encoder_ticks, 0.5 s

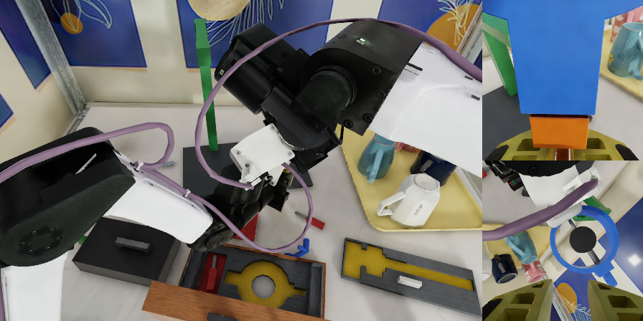R joints 57 93 101 -73 40 -76, 286 -74 296, 71 -9 -70, 60 59 54, 23. L joints -51 114 53 47 -18 -2, 374 -73 117, 81 -53 -25, -55 -84 -3, 8. Camera -81 -9 606, 70 4 -71, 5 -100 -1
2698,3101,3197,1216,2506,1178,23,1468,3344,2653,2579,1849,2022,8

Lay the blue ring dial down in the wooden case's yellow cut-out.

2678,3190,3305,1283,2533,1057,23,1458,3342,2655,2609,1813,2007,0
